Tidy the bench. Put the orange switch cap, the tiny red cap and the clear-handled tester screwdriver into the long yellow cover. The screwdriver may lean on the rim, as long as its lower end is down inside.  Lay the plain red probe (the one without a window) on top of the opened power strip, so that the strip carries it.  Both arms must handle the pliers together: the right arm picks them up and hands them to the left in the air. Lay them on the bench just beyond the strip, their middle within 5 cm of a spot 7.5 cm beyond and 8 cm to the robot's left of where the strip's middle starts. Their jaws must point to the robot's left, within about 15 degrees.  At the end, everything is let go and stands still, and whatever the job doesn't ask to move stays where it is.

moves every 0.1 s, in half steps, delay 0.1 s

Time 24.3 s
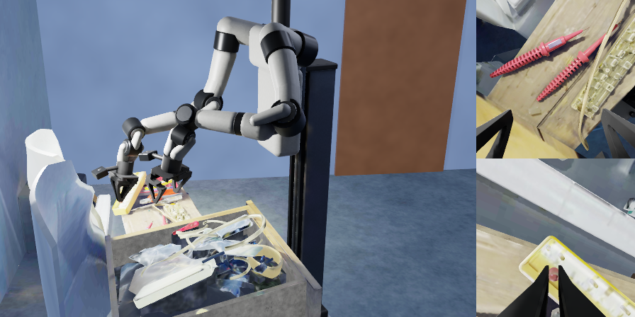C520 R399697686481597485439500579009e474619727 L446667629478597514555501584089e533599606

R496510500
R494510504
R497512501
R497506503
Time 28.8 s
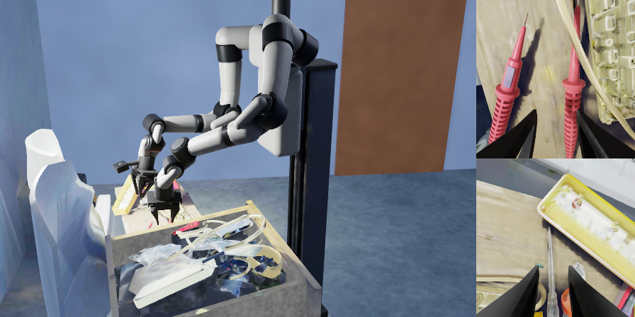C520 R416693690478597487446499584029e491631734 L444692636496599516598500521039e521595610

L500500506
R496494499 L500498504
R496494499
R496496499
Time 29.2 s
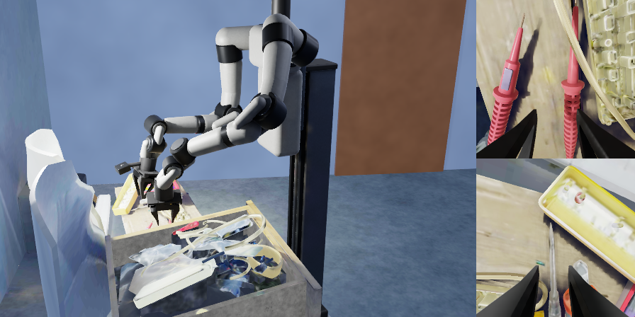C520 R417694691479597487446499584029e492631734 L444693636497599515598500520039e520595611

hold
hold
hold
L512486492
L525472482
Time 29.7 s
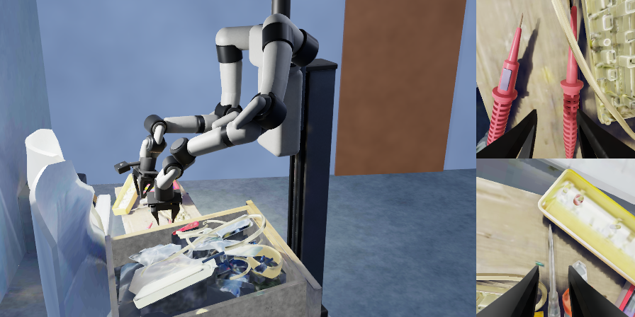C520 R417694691478597487446499584029e492631734 L445692637497599515598500519039e520595610

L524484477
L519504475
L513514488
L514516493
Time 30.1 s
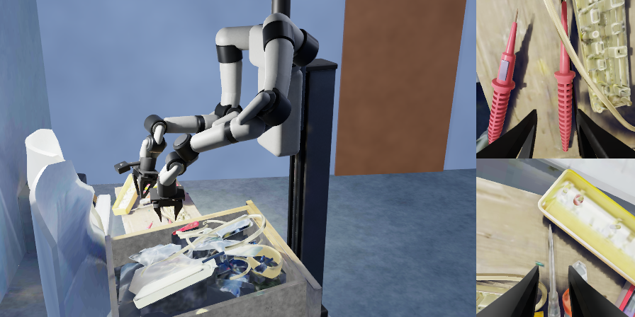C520 R416694691478597487446499584029e492631734 L447689635497599515598500518039e523592608

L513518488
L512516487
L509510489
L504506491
